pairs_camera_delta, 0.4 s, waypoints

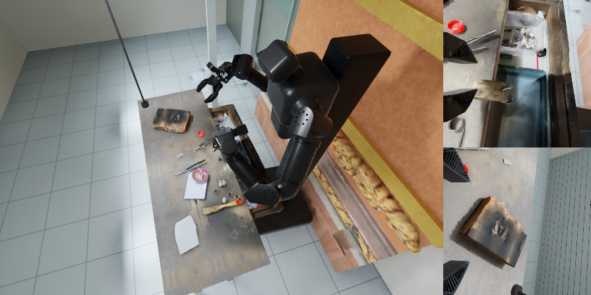R -134 -294 1327, -72 65 24, -47 -72 51, 103. L -3 -21 1250, -5 15 99, 35 93 -12, 38. Camera 1074, 0 -58 -82

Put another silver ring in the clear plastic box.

L: position x=+17 y=+116 z=-91 rotation rx=-15.7 ry=+2.7 rz=+3.4 grip=-1
